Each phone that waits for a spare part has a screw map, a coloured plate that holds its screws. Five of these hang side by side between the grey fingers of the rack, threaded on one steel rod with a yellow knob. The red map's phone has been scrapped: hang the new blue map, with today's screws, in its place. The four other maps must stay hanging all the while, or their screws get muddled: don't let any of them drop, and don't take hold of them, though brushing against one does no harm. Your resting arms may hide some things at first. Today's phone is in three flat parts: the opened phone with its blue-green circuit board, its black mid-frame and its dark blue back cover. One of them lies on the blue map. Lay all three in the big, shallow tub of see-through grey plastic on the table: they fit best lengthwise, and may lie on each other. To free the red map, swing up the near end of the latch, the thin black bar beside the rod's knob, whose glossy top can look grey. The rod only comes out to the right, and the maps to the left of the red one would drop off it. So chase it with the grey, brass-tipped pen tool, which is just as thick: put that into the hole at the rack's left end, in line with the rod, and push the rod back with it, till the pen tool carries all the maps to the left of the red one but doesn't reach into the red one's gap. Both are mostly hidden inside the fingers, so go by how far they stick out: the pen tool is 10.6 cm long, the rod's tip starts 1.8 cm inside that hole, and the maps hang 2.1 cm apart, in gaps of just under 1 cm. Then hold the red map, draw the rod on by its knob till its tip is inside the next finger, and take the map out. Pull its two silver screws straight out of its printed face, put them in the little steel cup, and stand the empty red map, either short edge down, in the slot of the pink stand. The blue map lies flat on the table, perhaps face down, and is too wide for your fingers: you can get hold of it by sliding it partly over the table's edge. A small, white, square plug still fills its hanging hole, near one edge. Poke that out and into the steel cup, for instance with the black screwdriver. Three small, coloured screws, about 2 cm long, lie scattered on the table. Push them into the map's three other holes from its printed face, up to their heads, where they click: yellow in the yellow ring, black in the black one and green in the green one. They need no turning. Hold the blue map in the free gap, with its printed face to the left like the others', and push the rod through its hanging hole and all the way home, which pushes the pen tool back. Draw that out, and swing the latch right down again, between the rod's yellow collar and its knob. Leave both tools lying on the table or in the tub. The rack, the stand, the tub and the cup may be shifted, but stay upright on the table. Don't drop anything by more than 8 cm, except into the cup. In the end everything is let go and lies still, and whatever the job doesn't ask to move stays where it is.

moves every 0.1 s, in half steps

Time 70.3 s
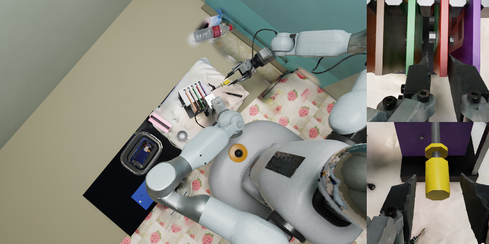C584 R556785331428556459454505588034e673686338 L528791309482591538589499545014e481694219

L502500502
L500498502
R502502498500498500465 L502496502502502498485
R502502498500498500465 L502498502502502498485
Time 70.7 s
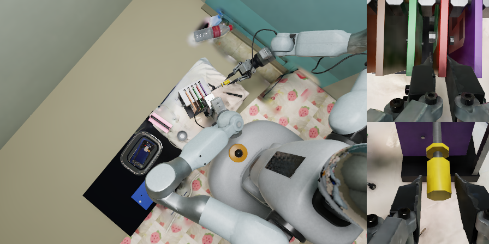C584 R556785330429556459453505588021e672687338 L528791309482590539589498545007e481695218

R500500500500500500475 L502498502500500500491
R500500500500500500483 L504498502500500500495
R500500500500500500483 L504498502500500500495
R500500500500500500483 L504498502500500498495
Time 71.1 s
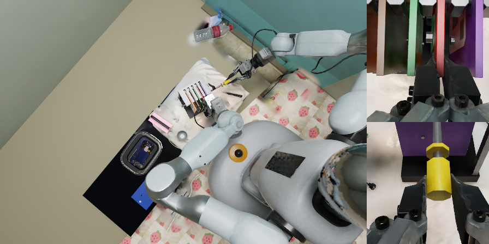C584 R556785330429556459453505588018e672687338 L528791309482590538589499545005e481695218

L504498502
L504498502
L502498502
L502498502
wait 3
R508500504
R514500507
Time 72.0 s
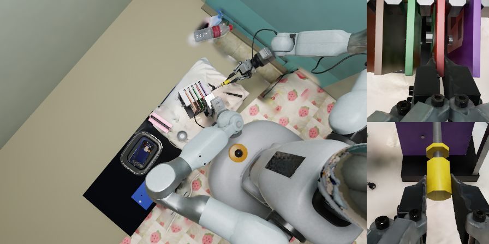C584 R556785331429556459453505588018e673686338 L528791309482591538589498545005e481695218

R519500509
R517502509
R514502507
R516500507
